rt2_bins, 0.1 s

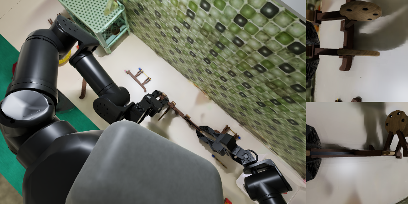R 308 -145 13, -1 71 -71, 100 0 -1, 16. L 305 100 87, 62 -3 -78, -1 100 -5, 23. Camera 160 37 851, 11 10 -99, 67 -74 0

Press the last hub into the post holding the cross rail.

0 128 128 128 128 128 128 255 128 128 127 128 128 128 139
